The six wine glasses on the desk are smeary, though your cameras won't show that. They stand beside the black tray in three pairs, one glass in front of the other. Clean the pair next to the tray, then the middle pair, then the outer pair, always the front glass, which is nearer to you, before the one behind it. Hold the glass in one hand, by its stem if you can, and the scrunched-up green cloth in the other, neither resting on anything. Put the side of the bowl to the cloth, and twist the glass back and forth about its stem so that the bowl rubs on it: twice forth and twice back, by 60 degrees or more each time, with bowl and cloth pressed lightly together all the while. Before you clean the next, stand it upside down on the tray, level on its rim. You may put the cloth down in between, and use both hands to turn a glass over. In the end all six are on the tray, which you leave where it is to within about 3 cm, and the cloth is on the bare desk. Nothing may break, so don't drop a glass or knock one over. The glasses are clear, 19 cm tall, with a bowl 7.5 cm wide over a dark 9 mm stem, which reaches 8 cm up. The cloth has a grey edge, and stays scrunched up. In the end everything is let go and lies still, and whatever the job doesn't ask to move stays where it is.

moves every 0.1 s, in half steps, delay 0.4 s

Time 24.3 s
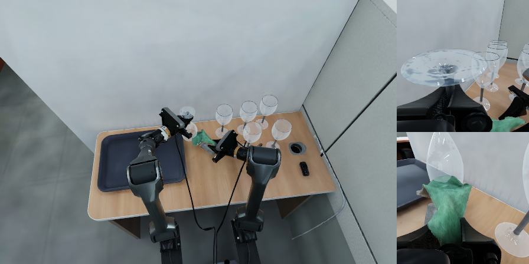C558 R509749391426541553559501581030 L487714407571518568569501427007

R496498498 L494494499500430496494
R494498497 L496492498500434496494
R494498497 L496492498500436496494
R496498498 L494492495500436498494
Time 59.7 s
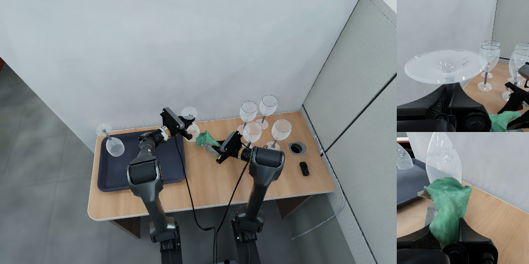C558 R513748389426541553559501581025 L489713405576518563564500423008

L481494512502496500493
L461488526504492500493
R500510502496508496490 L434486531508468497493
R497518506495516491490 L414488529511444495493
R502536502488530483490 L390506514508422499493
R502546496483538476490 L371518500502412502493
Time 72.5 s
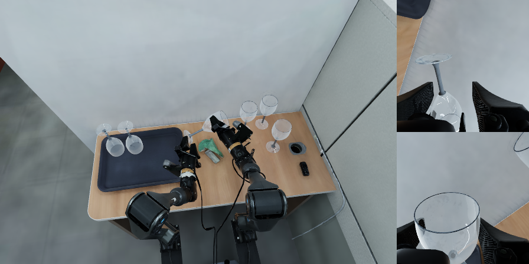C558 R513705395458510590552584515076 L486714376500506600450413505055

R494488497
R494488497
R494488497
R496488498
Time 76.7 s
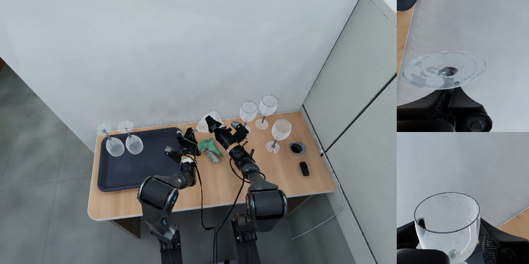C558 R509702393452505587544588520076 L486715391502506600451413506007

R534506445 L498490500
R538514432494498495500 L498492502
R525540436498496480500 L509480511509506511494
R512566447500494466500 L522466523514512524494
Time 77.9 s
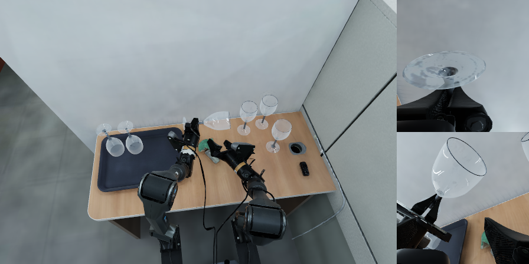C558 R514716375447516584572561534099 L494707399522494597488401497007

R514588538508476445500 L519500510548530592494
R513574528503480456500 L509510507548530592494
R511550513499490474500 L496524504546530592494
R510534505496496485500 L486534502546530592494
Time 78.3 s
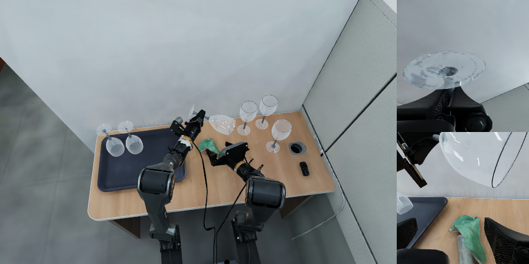C558 R515731378445530578583526549099 L500702404545489589529408474007

R506524501495498493500 L474546499543528587494
R506522501492500495500 L466550498539526581494
R508520501492500495500 L468544498531520564494
R506520499492500495500 L472534499523516549494
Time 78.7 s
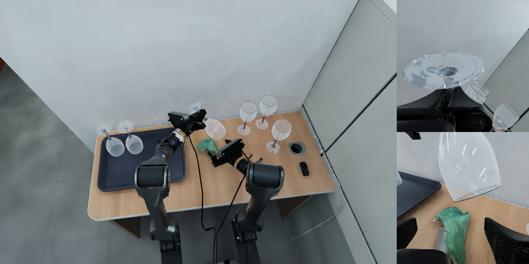C558 R516741383444539573580502560099 L501704406567497574563449442007

R506518499494500497500 L484518502513508528494
R504512498 L492504503507504511494
R502506500 L495498506
L495496508
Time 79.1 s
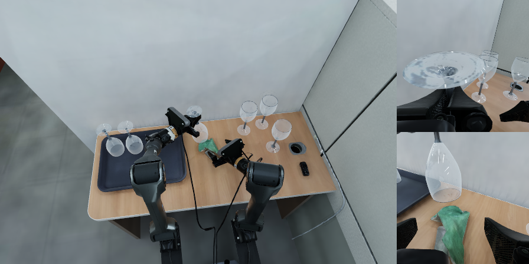C558 R516742383445541573580501560099 L496712405576514564565491425007

L495494506
L497494506
L497494506
L498494504
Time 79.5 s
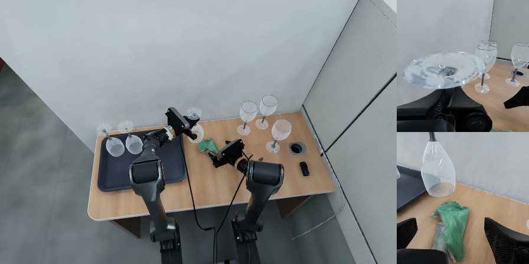C558 R517744383445543572580501560099 L495714405577518561563500422007

L498496504
hold
hold
hold
hold
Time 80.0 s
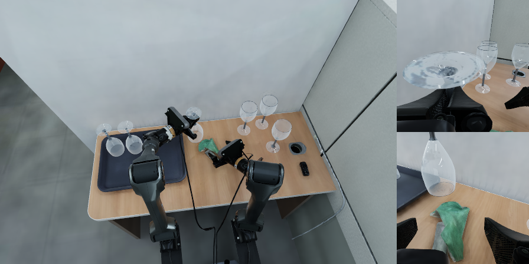C558 R517744383445543572580501560099 L494714405577518562563500422007

hold
R498518504492500495492
R497538510487502491492
R496562514478502483485
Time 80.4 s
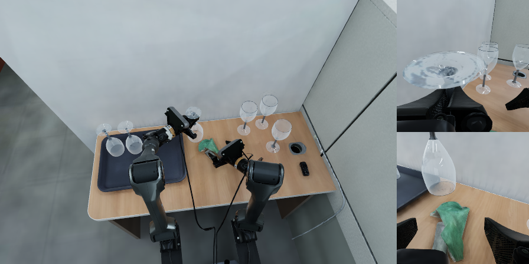C558 R517744383445543572580501560099 L494713406576517562563500423007

R496576514472504481485
R497566512476502481485
R497552506481504486485
R500530504489502493486
R500514502494502497492
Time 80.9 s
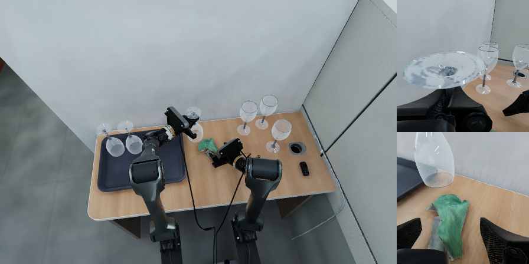C558 R516751385448551568580501560083 L494713406576517562563500423007

hold
hold
hold
R498500500500502502460
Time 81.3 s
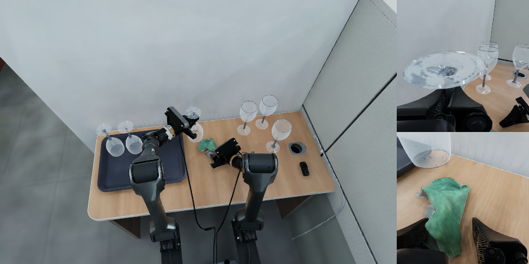C558 R516759385453562563580501560062 L494713406576517562563500423007

R498500498500502502460
R498500498500502500460
R498500498498500500470
R498500498500500500472
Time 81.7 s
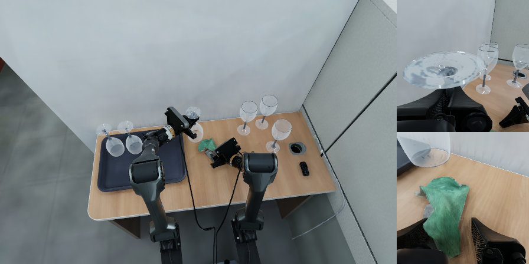C558 R516759386453562563580500560061 L494713406576517562563500423007

R500500498500500500473
R500482496500500500473
R501464494
R505472470498494500490
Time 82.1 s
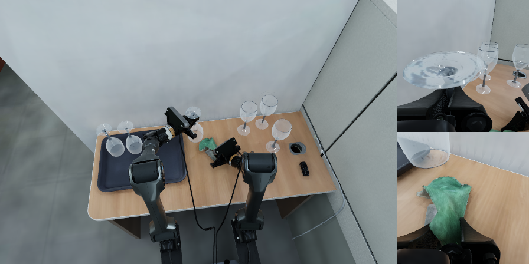C558 R516759386453562563581501559028 L494713406576517562563500423007

R510488447496490500490
R520498432498486502490
R524494430504484504490
R533468455515482510490
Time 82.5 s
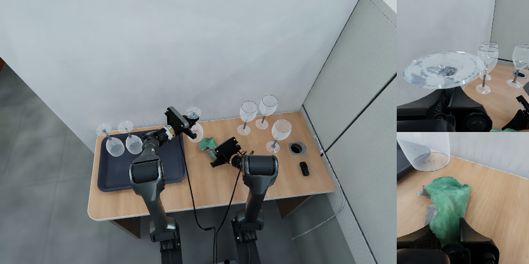C558 R516757386453562563581501559027 L494713406576517562563500423007

R541446478523482511490
R530442515527474513490
R515446544524468517490
R492464572520466520490
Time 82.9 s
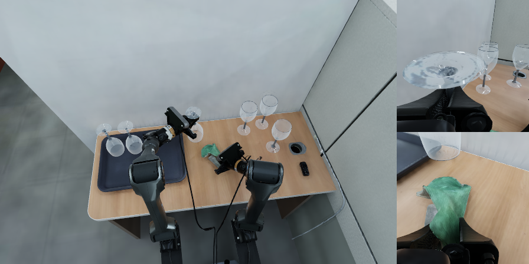C558 R520756376449563559577503564026 L494713406576517562563500423007

R473482582514466522490
R467496567508472519490
R466500549504476515490
R475498523503486510490
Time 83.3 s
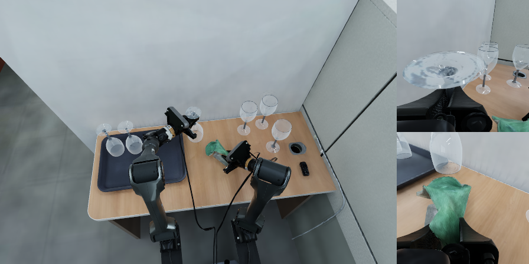C558 R525749379437551558567498574026 L494713406576517562563500423007

R485494508501492506490
R492494501502496504490
R494492501
R496492502
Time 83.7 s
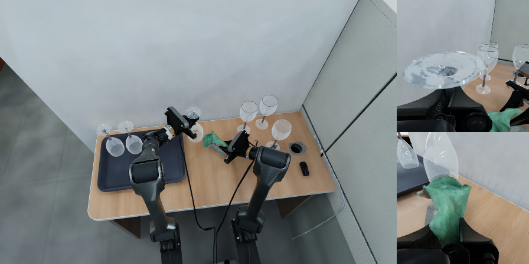C558 R521749390426543551557500582026 L494713406576517562563500423007

R496492502
R496494500
hold
hold
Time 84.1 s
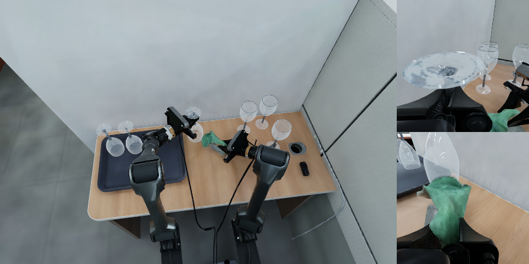C558 R520749390425543550556501583026 L494713406576517562563500423007

hold
hold
R489500507
R478500514 L500498500
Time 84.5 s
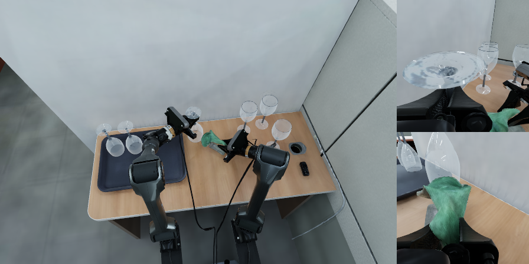C558 R520748391424541550555501584026 L494713406576517562563500423007

R472502519
R474502521
R486504517 L500500502500488500494
R497504512 L500500502498476498494
R501504508 L498500502496452498494
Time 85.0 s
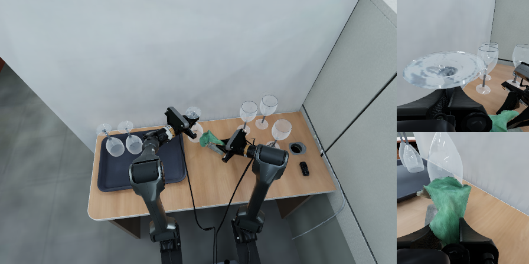C558 R517748391422541548553501585026 L494713406576517562563500423007

R501504506 L496500502496434496494
R501504506 L494500501496424496494
R502502504 L492500501497424494494
R502502504 L492500499496430496494
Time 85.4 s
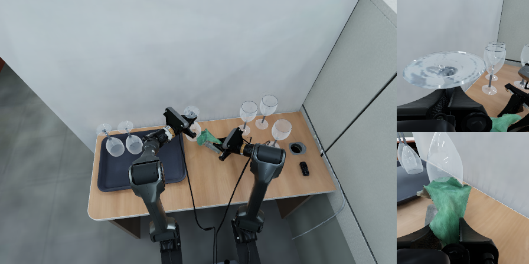C558 R515748393423541549554501584026 L492713407570517570571501429007

L492502495496436496494
L495500493496438496494
L495500491496436496494
L497500492496430496494
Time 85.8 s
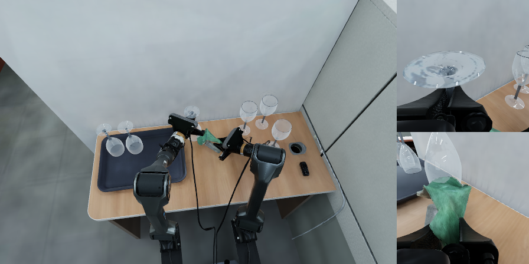C558 R515748393424541549555501584026 L490713408536517592593501464007

L501498492499426494494
L507500491498440496494
L515500488498456496494
L525500491498492496494
